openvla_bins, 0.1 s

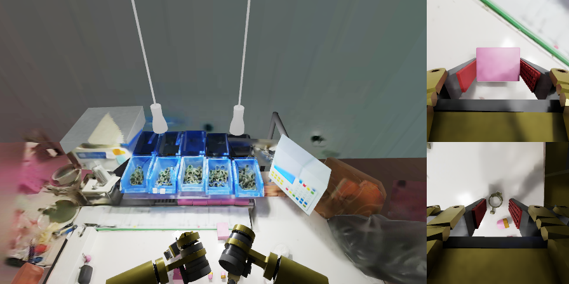R 78 512 781, -1 75 66, -30 63 -72, 40. L -141 440 850, -21 50 84, 81 -39 43, 64. Base. Camera 914, 0 -75 -66

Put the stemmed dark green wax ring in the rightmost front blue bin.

128 128 128 128 128 128 83 128 128 128 128 128 128 173 128 128 128
